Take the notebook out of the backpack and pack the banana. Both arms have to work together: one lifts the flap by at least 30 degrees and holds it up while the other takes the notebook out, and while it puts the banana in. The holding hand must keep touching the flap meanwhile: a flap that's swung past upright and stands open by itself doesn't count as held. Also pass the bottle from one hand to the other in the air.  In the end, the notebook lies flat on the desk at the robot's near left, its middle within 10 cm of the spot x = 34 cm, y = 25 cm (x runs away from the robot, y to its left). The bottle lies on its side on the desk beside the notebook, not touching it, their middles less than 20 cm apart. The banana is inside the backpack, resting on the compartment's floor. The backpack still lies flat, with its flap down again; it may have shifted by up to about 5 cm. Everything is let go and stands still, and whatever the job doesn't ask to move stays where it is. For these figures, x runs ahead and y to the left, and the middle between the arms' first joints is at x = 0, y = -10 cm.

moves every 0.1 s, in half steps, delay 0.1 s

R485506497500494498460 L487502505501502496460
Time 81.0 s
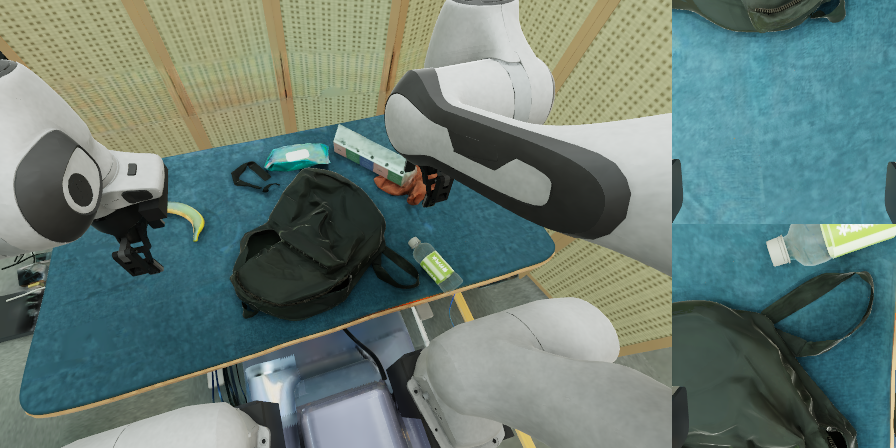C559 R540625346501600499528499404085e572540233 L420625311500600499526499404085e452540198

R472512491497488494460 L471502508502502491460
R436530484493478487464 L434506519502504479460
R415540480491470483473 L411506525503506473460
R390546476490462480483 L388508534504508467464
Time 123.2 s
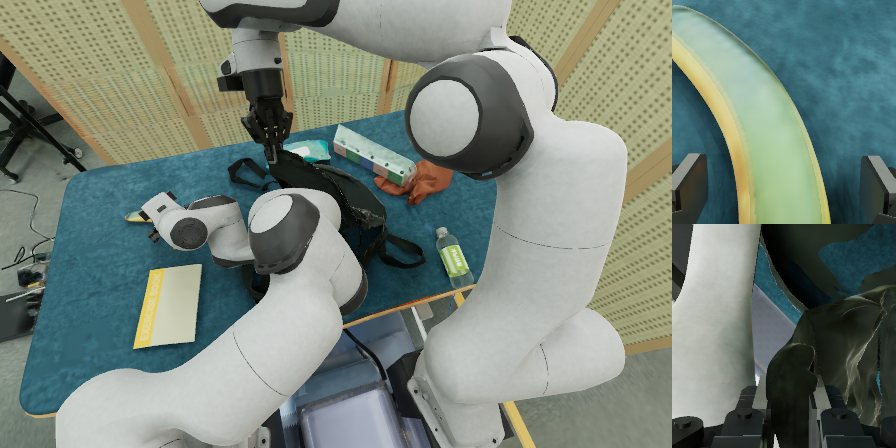C559 R467623364511578438552549570013e541557322 L372697370442564550565500576056e491605297

L500498500500500500460
L500498500500500500460e513520493
L500498502500500500462e515522491
L500484498500506500468
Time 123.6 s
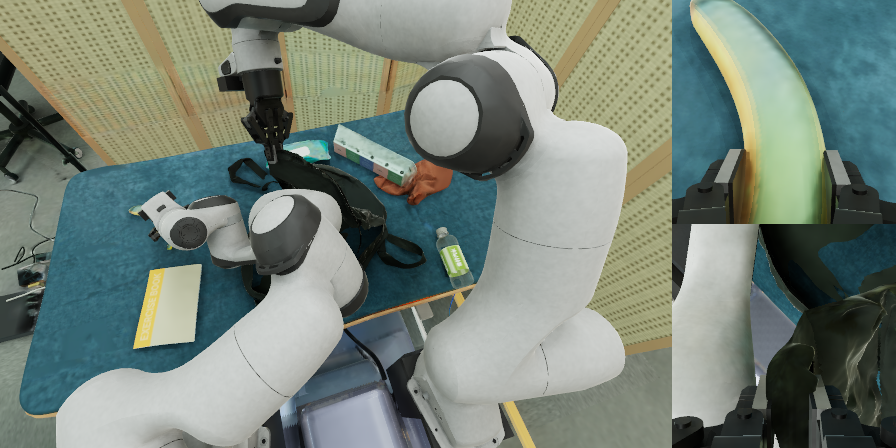C559 R467623364511578438552549570013e541557322 L372696370442564550565500576031e492605296

L499468496500510500469
L496428491500524500470
L499404486500536500470
L513402471502552498490
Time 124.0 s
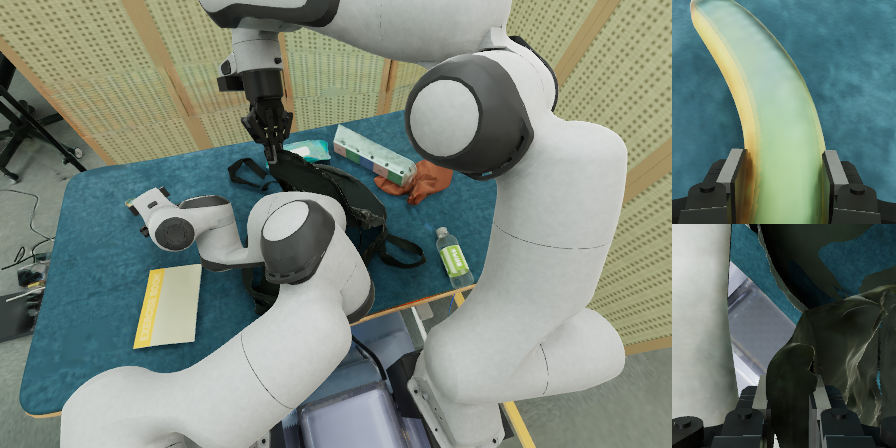C559 R467623364511578438552549570013e541557322 L372684369450564558576501565030e496602292

L523414461499560496490
L533446451499568496490
L537468448500570498490
L542486445500570498490
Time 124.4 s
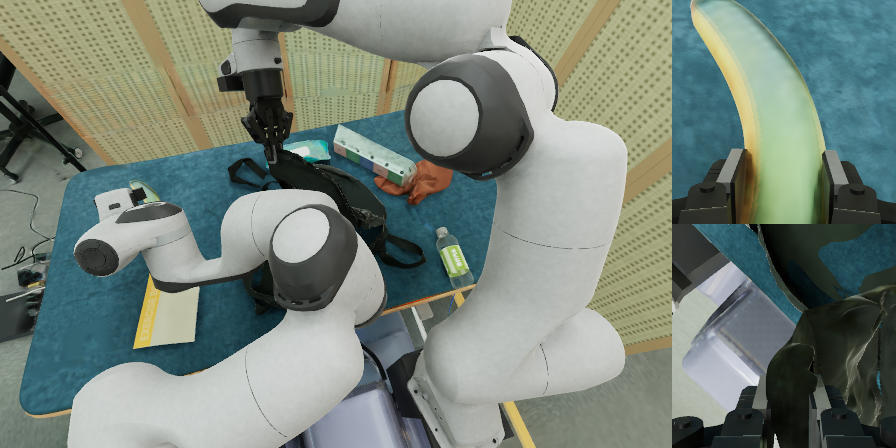C559 R467623364511578438552549570013e541557322 L379672361483564575598501521030e497594289

L542490445500570498490
L543488447499572496490e434474547
L540490443497572496490e421476554
L537488446497566496490
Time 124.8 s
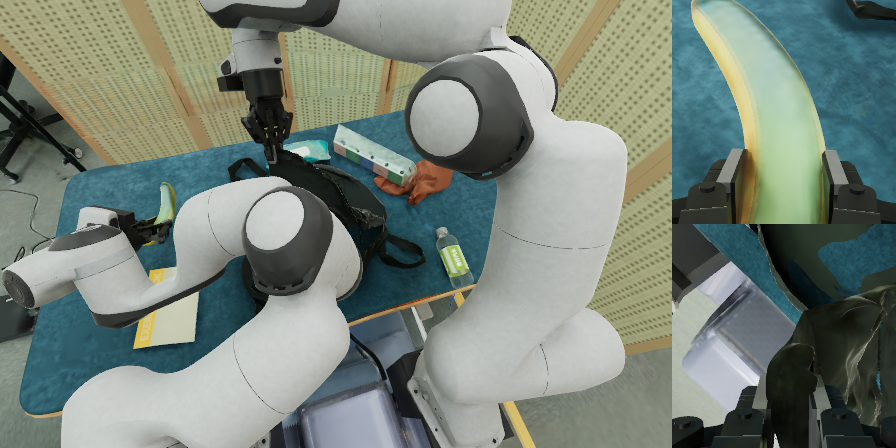C559 R467623364511578438552549570013e541557322 L388670349524564573595501468030e488592295

L536490452498560498490
L528498466496542499490
L517500474496526499490
L508500488496512499490e487494505
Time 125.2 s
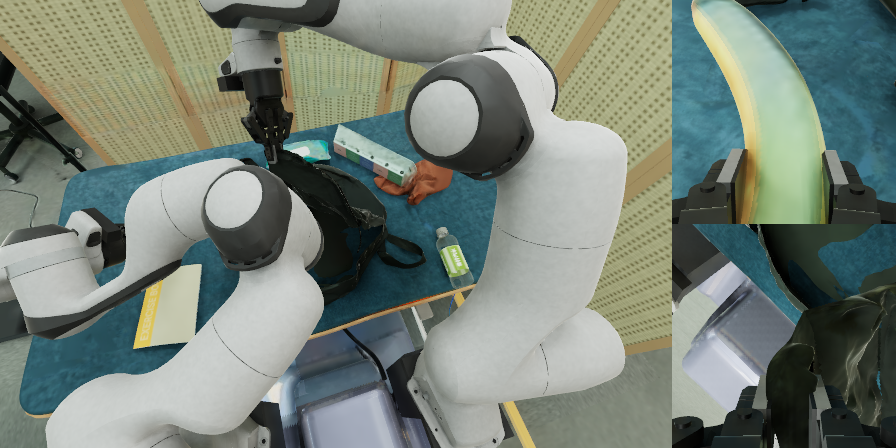C559 R467623364511578438552549570013e541557322 L394668342546564562580501440030e477591302

L505500493495504497490e494492499
hold
hold
L501502496
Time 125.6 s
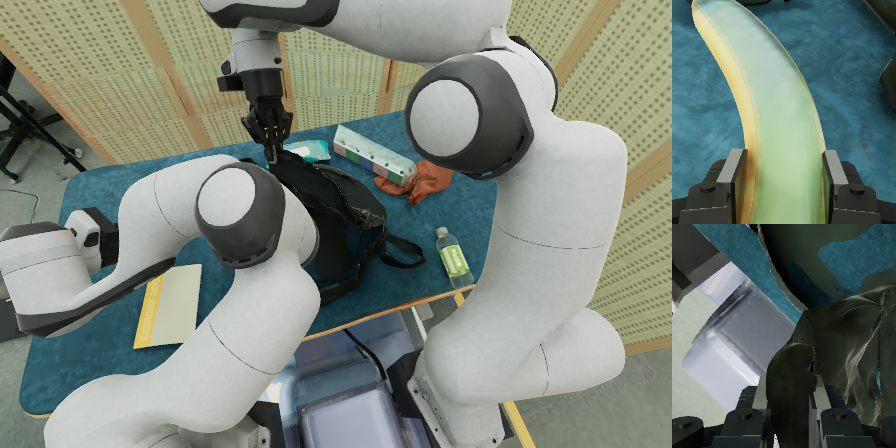C559 R467623364511578438552549570013e541557322 L394668342547564561578501438030e476590302

L501502496
hold
hold
hold
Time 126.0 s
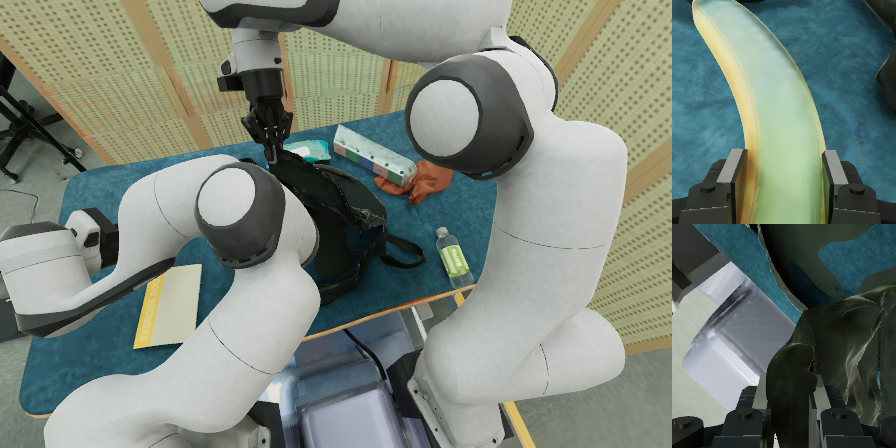C559 R467623364511578438552549570013e541557322 L394668342548564560579499438030e475588302

Le495474493
Le485446487
Le477422478
Le473424477
L500504500e473430475
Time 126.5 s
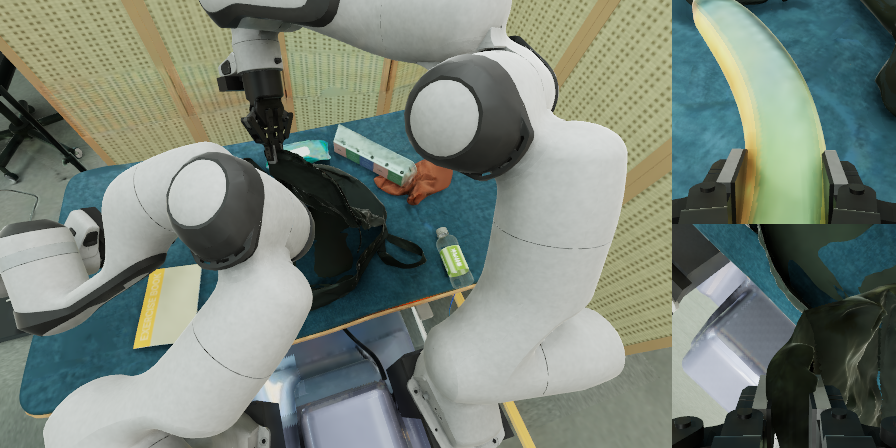C559 R467623364511578438552549570013e541557322 L394668341548564560579499438030e473579299

Le470424469
Le462414462
Le456414460
Le455420458
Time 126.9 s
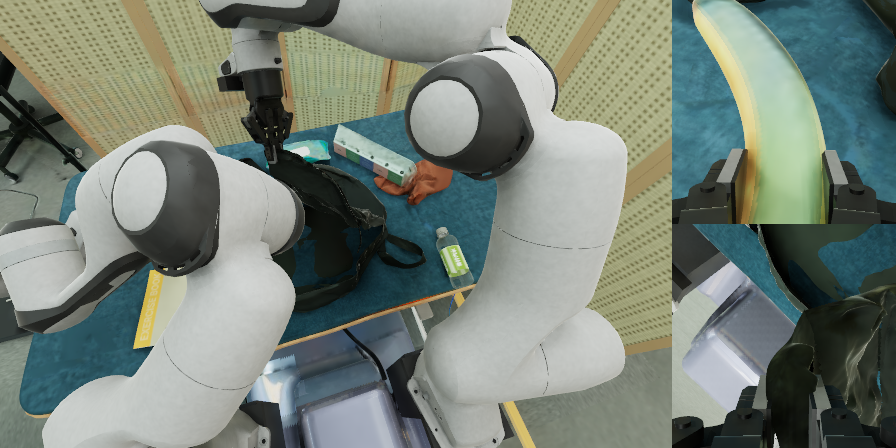C559 R467623364511578438552549570013e541557322 L394668342548564560579499438030e468569295

Le453424454
Le450426451
Le445426447
Le443430446
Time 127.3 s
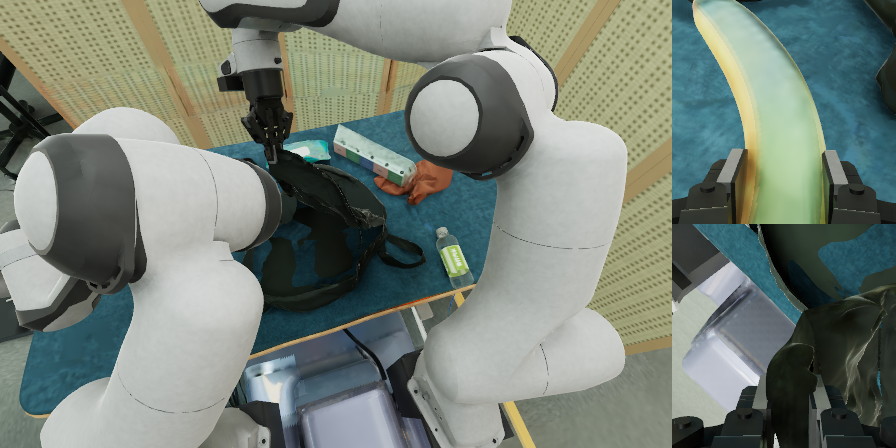C559 R467623364511578438552549570013e541557322 L394668342548564560579499438030e460558289

Le442436444
Le440440440
Le437444439
Le433446436
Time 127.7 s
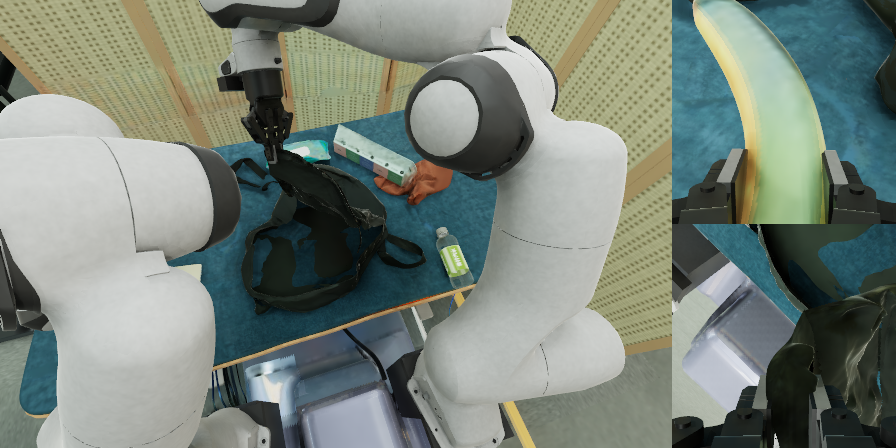C559 R467623364511578438552549570013e541557322 L394668342548564560579499438030e451549281

Le433452436
Le432456434
L500496502e432462434
L498494502e430466430
